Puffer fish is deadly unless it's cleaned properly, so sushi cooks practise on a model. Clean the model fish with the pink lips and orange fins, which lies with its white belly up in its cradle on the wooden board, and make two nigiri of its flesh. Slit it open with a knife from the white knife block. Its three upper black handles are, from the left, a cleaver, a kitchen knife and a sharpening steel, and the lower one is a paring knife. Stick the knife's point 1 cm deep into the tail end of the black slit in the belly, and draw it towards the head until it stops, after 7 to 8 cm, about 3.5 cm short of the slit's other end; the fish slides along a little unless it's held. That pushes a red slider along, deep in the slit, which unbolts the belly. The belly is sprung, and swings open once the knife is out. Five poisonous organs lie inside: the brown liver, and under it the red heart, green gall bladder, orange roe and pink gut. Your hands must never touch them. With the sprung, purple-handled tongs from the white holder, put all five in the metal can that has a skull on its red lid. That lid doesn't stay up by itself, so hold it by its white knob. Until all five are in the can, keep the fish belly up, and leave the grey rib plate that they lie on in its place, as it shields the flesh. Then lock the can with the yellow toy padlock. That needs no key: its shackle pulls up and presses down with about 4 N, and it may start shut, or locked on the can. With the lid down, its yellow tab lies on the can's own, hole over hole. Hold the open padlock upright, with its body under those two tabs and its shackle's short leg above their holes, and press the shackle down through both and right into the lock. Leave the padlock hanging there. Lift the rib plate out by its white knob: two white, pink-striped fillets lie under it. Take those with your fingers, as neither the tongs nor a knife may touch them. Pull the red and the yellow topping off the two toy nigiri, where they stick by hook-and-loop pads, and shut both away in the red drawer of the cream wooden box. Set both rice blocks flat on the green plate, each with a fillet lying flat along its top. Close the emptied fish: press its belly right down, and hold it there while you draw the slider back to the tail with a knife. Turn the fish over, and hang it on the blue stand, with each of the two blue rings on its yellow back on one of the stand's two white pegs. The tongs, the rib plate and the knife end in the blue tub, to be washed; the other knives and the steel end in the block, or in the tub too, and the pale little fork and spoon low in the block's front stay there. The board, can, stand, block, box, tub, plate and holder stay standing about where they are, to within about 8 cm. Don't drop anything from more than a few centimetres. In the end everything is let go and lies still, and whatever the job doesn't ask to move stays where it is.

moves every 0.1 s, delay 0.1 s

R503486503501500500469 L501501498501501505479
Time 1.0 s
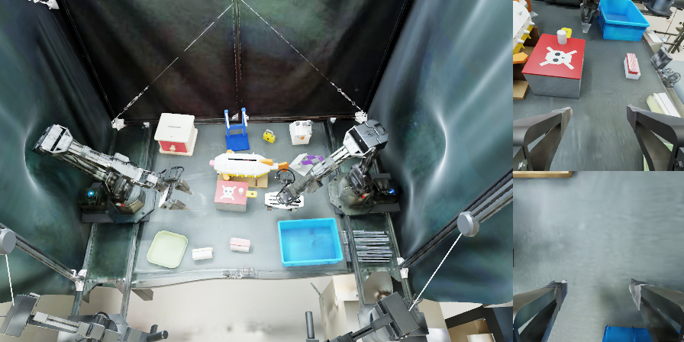C558 R525826410484597519401484500055 L441806408581556483509516598057

R506471505502500499469 L503501496502501510479
R507460506503500500481 L506498494503501513488
R505454504502500501500 L506496493503502513500
R504453504502500501500 L506494493503502513500
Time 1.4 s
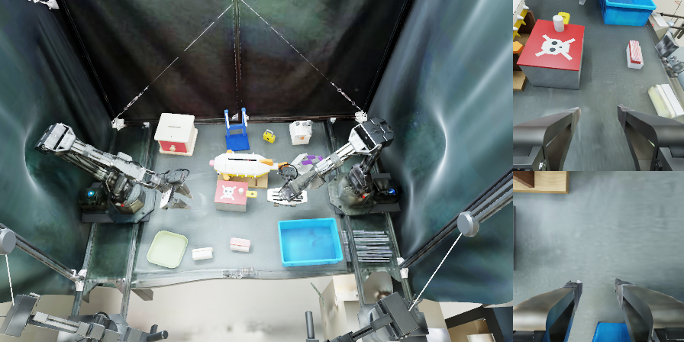C558 R529817413487596523401487499031 L441807407572568484508514599041

R503453504502500501500 L505494494503501513500
R504453505502500501500 L503493493503502513500
R505453506502500502500 L502492493503502513500
R505454507503499502500 L501492493502502513500
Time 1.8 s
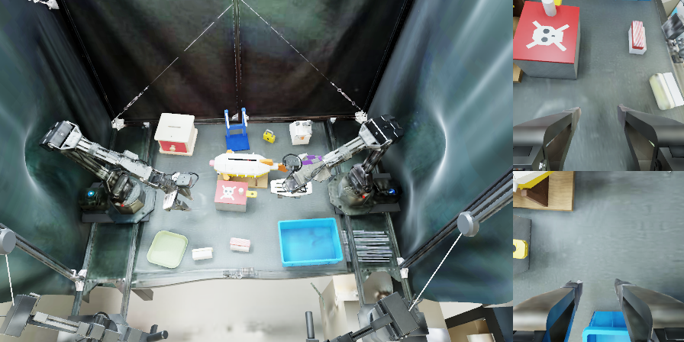C558 R532803416488596527401488499031 L441808405558581487508510599041

R506456512504499501500 L500490493502502513500
R509459517504500501500 L499489493503502513500
R510461521504500501500 L499488492503502512500
R511467527505501501500 L498487492503503512500
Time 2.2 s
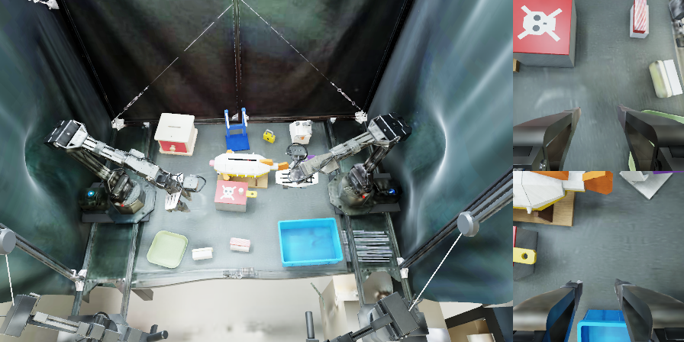C558 R537789421489594532401491495031 L439806403540591490509507599041

R512473533506501501500 L497486493503502512500
R514477535506501501500 L496486493503502513500
R515484538506501500500 L495484492503503513500
R517493540506501499500 L494483492503503513500
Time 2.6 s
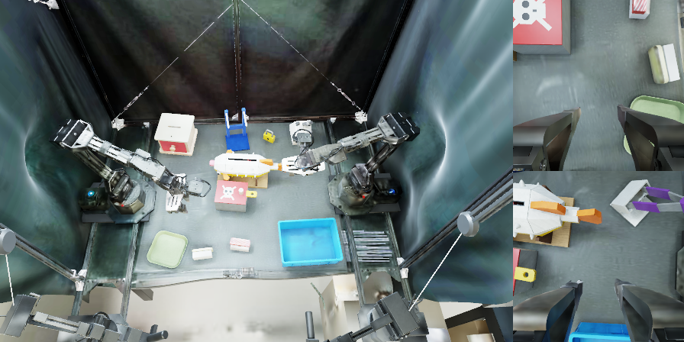C558 R542782431489592537401491493031 L437804401525597494510504599041

R517497541506502499500 L493482493503503512500
R518500541506502499500 L493481493503503512500
R517502541507501499500 L493480493503503512500
R517503541507501499500 L492480493503503512500
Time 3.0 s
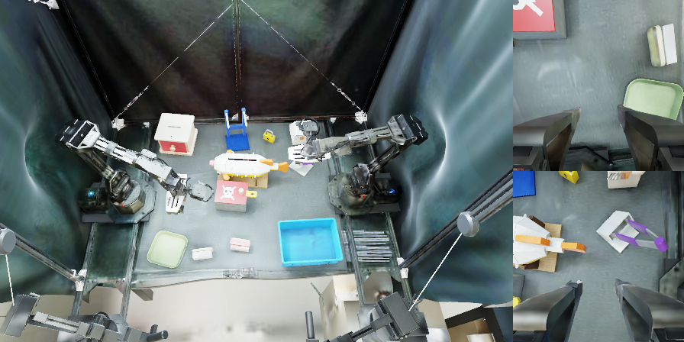C558 R549782445492590544400494493031 L434800400508600499513500599041

R517504541507501499500 L496485495501502507500
R517503541506501499500 L499489497
R517504541506501499500 L502493498
R516503541506501500500 L503494499
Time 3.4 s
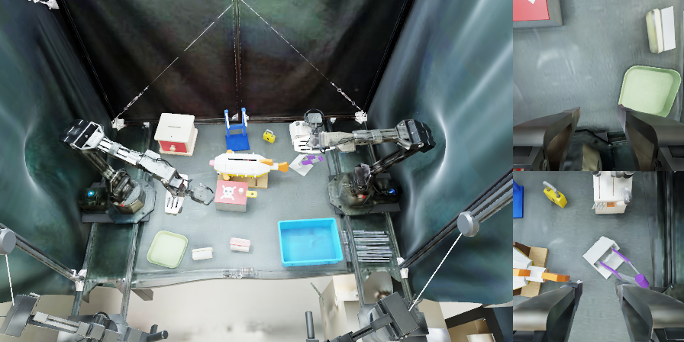C558 R555784458493587550400497492031 L432797399500600501514499599041

R516504541507501499500 L503494499
R517504541507501499500 L503493499
R515507538506501499500 L503493499
R511508533505501500500 L503494499
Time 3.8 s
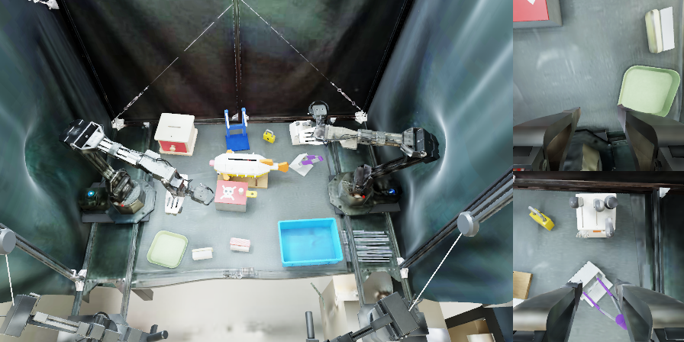C558 R561785471494583556400499491031 L432797398500600500515500599041

R507508528504501500500 L502495500
R505507520 L502495499
R502508516 L502495499
R500509513 L502495499
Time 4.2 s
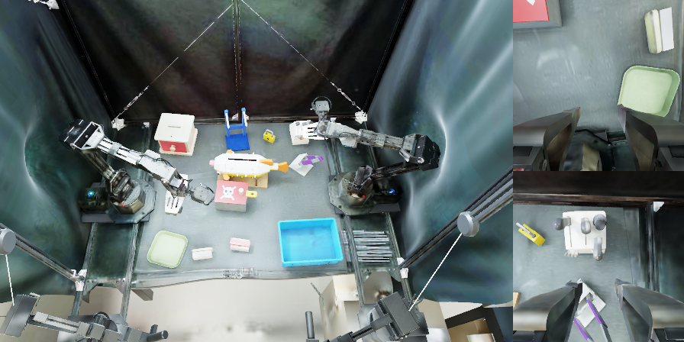C558 R564788479494581558400499491031 L432797398501600500515500599041

R499510511 L502495500
R499508509 L501495500
R499506508 L502495499
R500506508 L502496499
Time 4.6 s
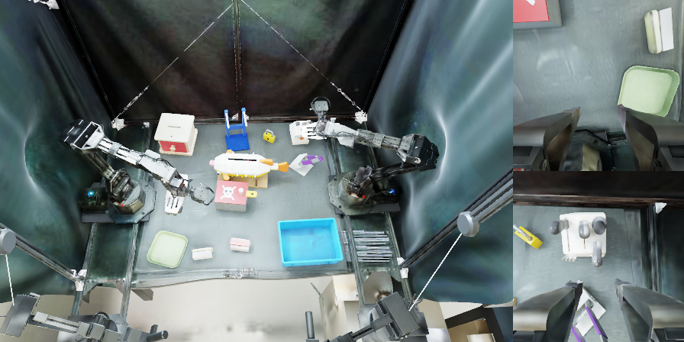C558 R563791481494581558400499491031 L432797398501600500515500599041

R500505508 L502495500
R499505507 L501496500
R499505507 L501496500
R499504506 L501496500
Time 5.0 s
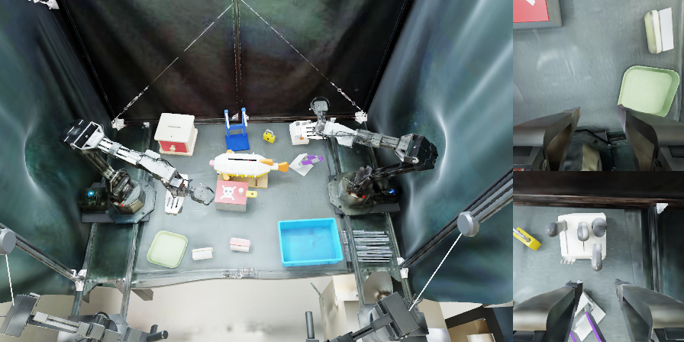C558 R563793482494581558400499491031 L432797398501600500515500599041

R500502505 L502495499
R500500504 L501496500
R500500504 L501496500
R500500503 L501496499
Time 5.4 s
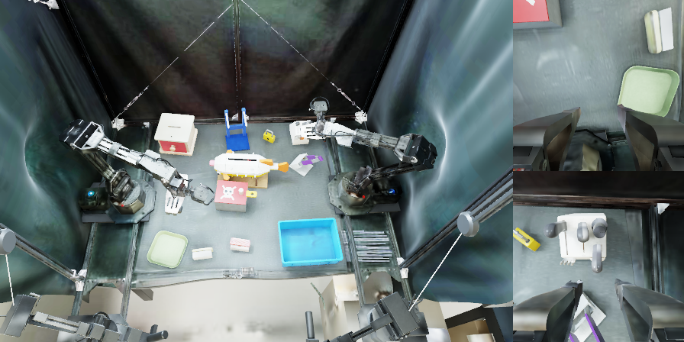C558 R563793483494581558400499491031 L432797398501600500515500599041

R500500503 L502496499
R500500503 L502495500
R500501503 L502495499
R500500503 L501496500
R500500503 L501496500
R500500503 L501496500
R500500504 L502496500
R500500503 L502496499
R500500503 L502496500
R500500503 L501496499
R499500503 L502496499
R500500503 L502495500
R500500503 L502496500
R500500503 L502496500
R500500503 L502496499
R500500503 L502495499
R499500503 L501496500
R499500503 L502496500
R499500503 L501496500
R500500503 L502495499
R499499503 L502496499
R498505508 L501496500
R498511513 L502495499
R498514516 L502496499
R499514516 L501496500
R498514514 L501496500
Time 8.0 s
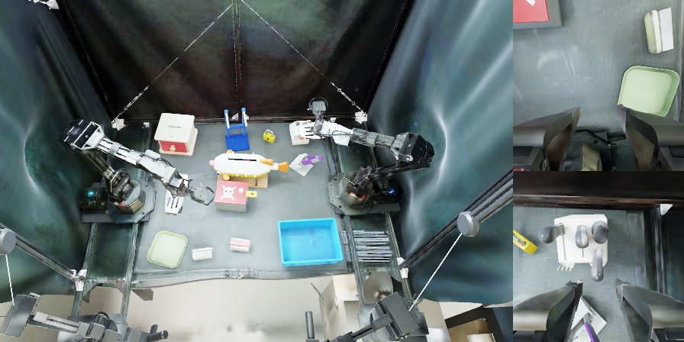C558 R563798487495581558400499492031 L432797398501600500515500599041

R499514514 L502496499
R499509510 L502496499
R500508510 L501496500
R500509509 L502496499
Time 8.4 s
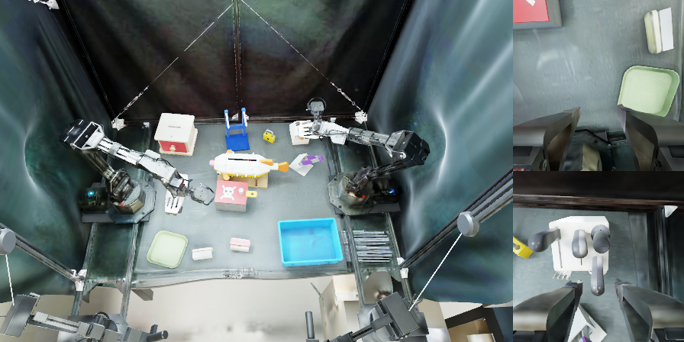C558 R562801489494581558400500491031 L432797398501600500515500599041

R500509510 L502495500
R501506507 L501496500
R500505507 L501496500
R499505506 L501496500
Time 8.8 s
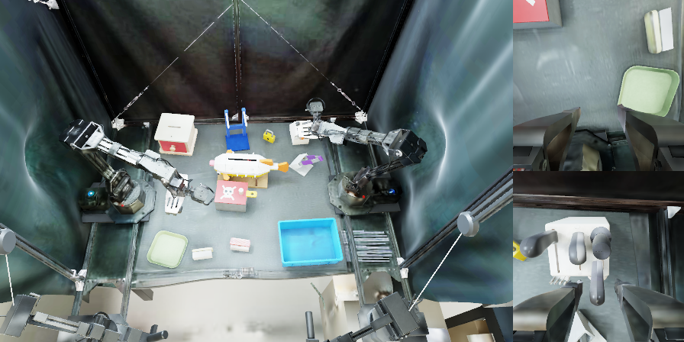C558 R562804492495581558400500491031 L432797398501600500515500599041

R499505507 L502495499
R500505507 L502496499
R500505507 L501496499
R501505506 L502496500
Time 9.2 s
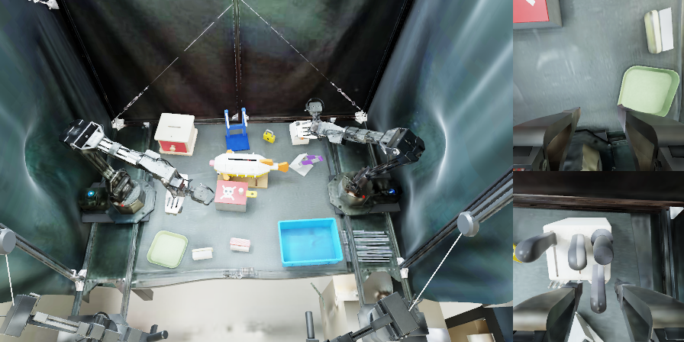C558 R562806493495581558400500491031 L432797398501600500515500599041

R500503505 L502496499
R500501503 L502495499
R501500503 L501496500
R500500503 L502496500
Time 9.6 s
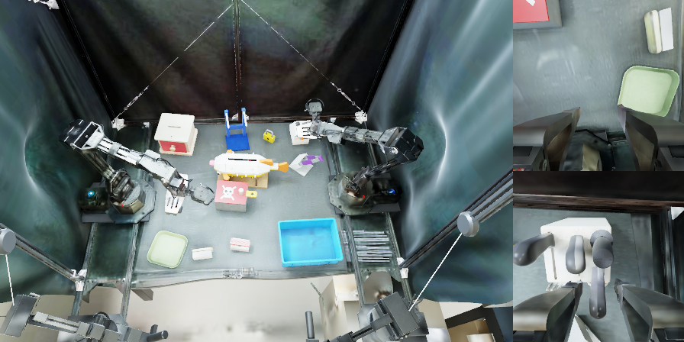C558 R562806493495581558400500491031 L432797398501600500515500599041

R501500503 L501496500
R501500503 L501496500
R501500503 L501496499
R500500503 L502495500
R501500503 L502495500
R500500503 L502496500
R500500503 L502495500
R501500503 L501496500
R501500503 L502496499
R500500503 L502496499
R501500503 L502496499
R501500502 L502496500
R501500503 L501496500
R501500503 L501496500
R500500502 L501496500
R500499503 L501496500
R500500502 L501496500
R500500503 L501496500
R501500503 L501496500
R501500503 L501496500
R501500503 L501496500
R501500502500502501470 L501496500
R500499503500502501470 L501496500
R500500502500501501484 L501496500
R500500502500501500490 L501496499
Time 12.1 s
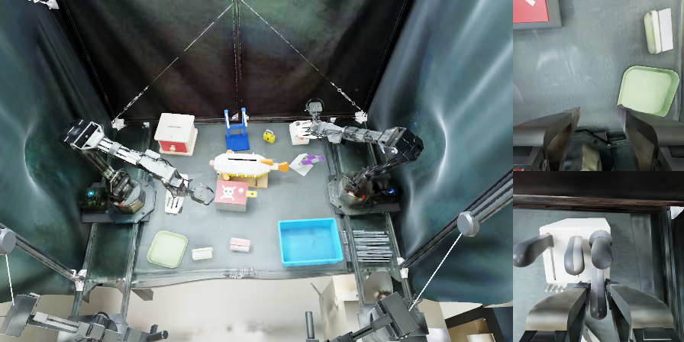C558 R562806493495581558400500491011 L432797398501600500515500599041

R500499502500501501490 L501497500
R500500502500501500490 L502496500
R501488492 L501496500
R502475483 L501496500
R500464476 L501496500
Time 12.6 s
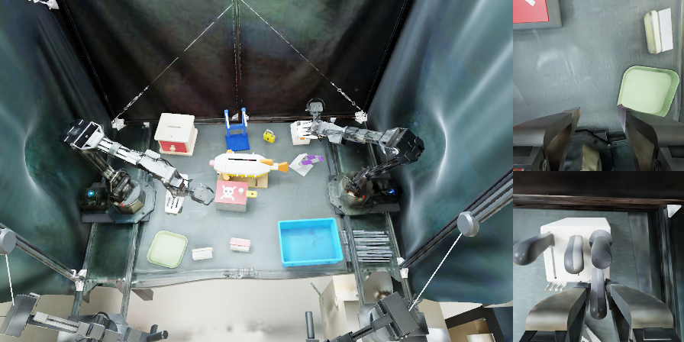C558 R564804491497582558400501493011 L432797398501600500515500599041

R497459475 L501496500
R497459475 L501497500
R497459475 L501496500
R491462475499494501490 L501496500
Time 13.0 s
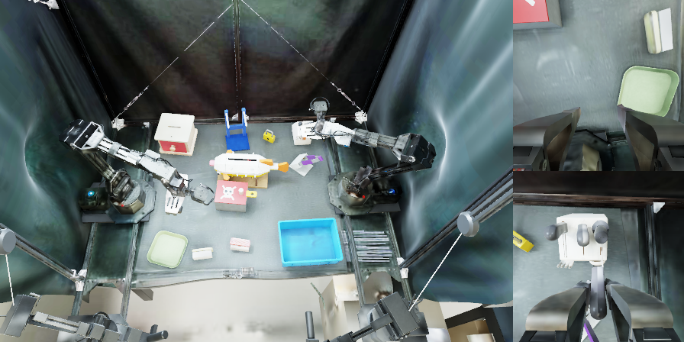C558 R565792481497582558400501493011 L432797398501600500515500599041

R486464476498490499490 L501497500
R479472480496485497490 L501496500
R475479485495481496490 L501496500
R473485487494480496490 L501496500
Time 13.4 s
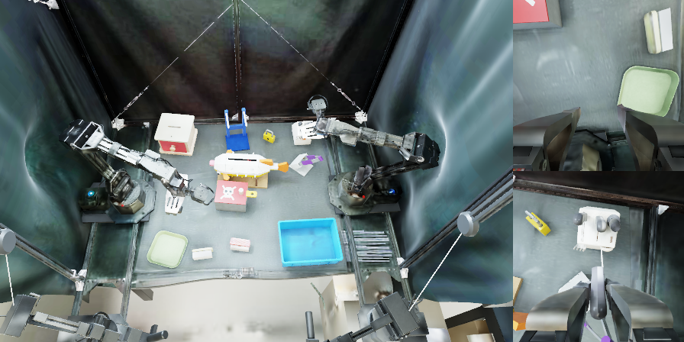C558 R560783474491584553403505475011 L432797398501600500515500599041

R472486488494480496490 L501496500
R472487488493480495490 L501496500
R471487487493479495490 L500497500
R472487488493479495490 L501498500
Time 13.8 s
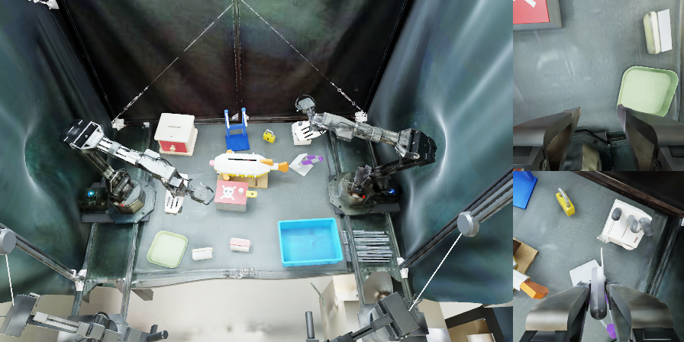C558 R552780470487590542414510451011 L432796398501600500515500599041

R471486488493479496490 L501498500
R472486488493480496490
R472486488494480496490
R472486488494480496490
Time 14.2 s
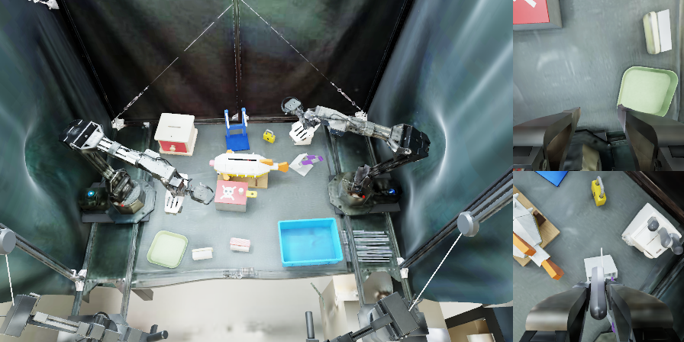C558 R543777465484594529433511427011 L432796398501600500515500599041

R472486487493480495490 L501498500
R471486486493480496490
R472486486493479496490
R472486486493479496490
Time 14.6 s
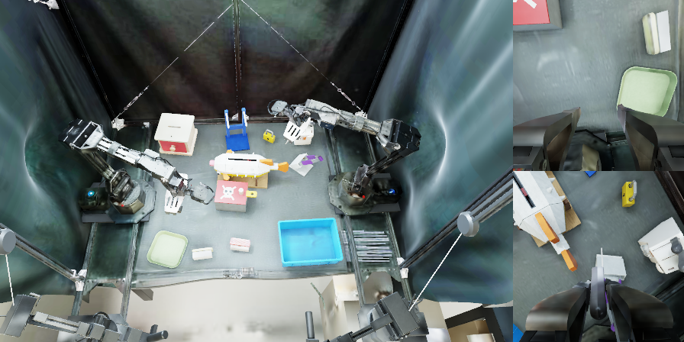C558 R535775462486597518452510413011 L432796398502600500515500599041

R472486486493479495490
R470487485493479495490
R469487485493479496490
R464490485493481497490
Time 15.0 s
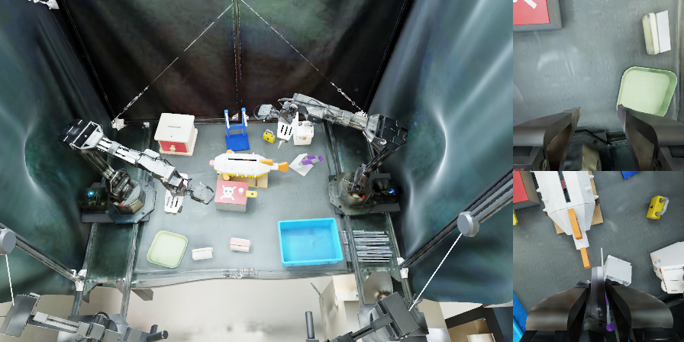C558 R527772458491599507476504403011 L432796398502600499515500599041

R460493486494482497490
R460498488496488499490
R465500491498493500490
R470501493499496502490
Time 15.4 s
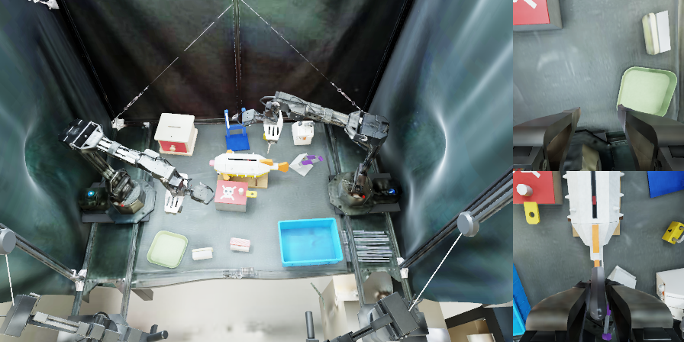C558 R514774455497600500492500400011 L432796398502600499515500599041

R480497496499497502490
R483496496499498503490
R484497496500499503490
R484497496500499503490
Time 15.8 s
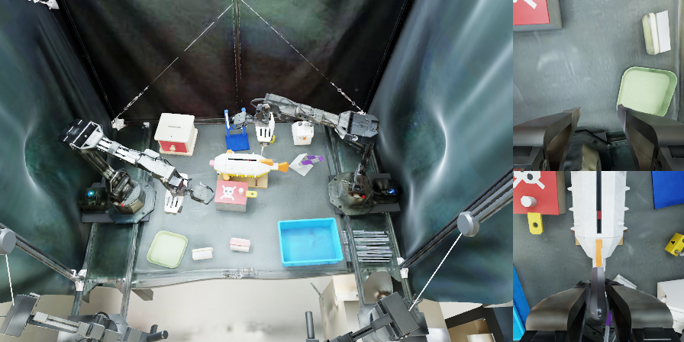C558 R510775455497600499493499400011 L432796398502600499515500599041

R485496496500499504490
R487495496500500504490
R488495497500500503490
R489494496500500503490
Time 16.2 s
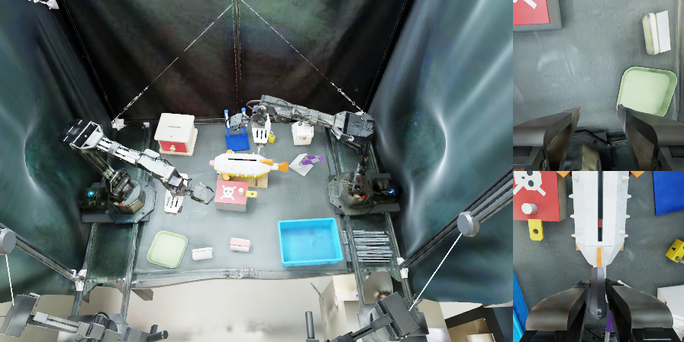C558 R506777455497600499494499400011 L432796398502600499515500599041

R489493497500500504490
R490493497500500504490
R491493497500500503490
R492492496500500503490
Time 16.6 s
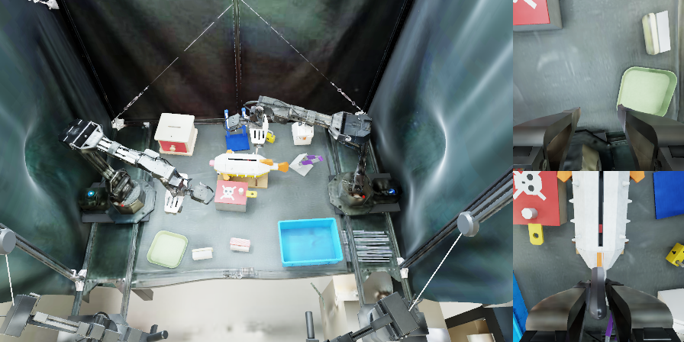C558 R504778455497600499494499400011 L432796398502600499515500599041

R494492496500500503490
R495491497500500504490
R496492497500500503490
R496491497500500503490
R496491496500500503490
R496491497500500503490
R496491497500500504490
R496491497500500504490
R496491497500500503490
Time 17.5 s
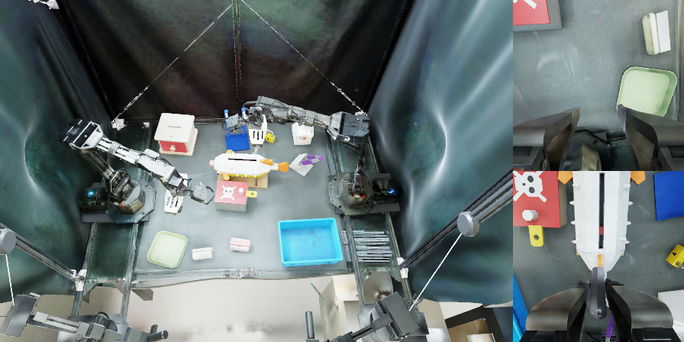C558 R504778455497600499494499400011 L432796398502600499515500599041

R497491497500501503490
R497491497500500503490
R496491497500500503490
R496491497500500503490
R496491497500500503490
R496491497500500504490
R496491497500500504490
R496491497500500504490
R497491497500500503490
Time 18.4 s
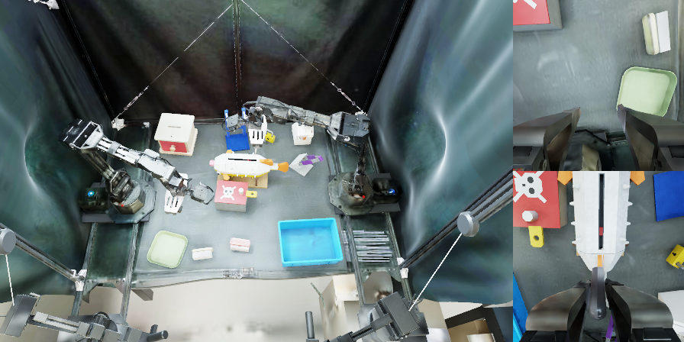C558 R504778455497600499494499400011 L432796398502600499515500599041

R497491497500500503490
R497491497500500503490
R496491498500500503490
R497491497500500503490
R496491497500500503490
R496491497500500503490
R495493496500500503490
R494494496500500504490
R493496496500500503490
R494496496
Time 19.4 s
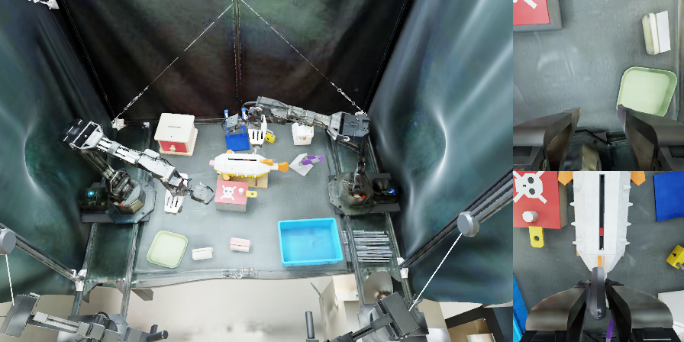C558 R503778454497600499494499400011 L432796398502600499515500599041

R494498496
R494498496500501503490
R494498495500501503490
R496500496
